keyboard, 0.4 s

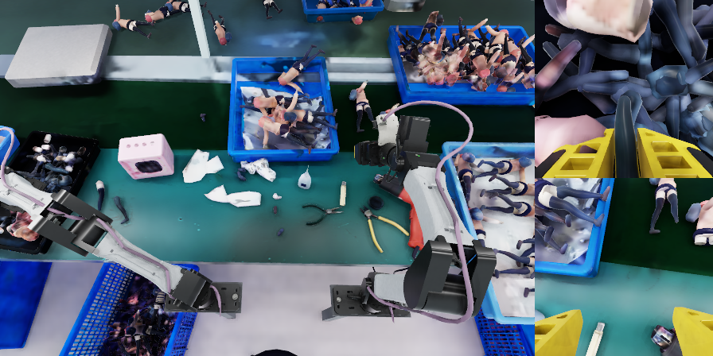R 296 713 475, -11 72 68, 99 1 15, 67. L -712 826 373, -37 89 27, 41 -11 91, 16. Camera 890, 0 88 47, 100 1 0

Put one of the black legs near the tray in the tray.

L> r1 w1 x16
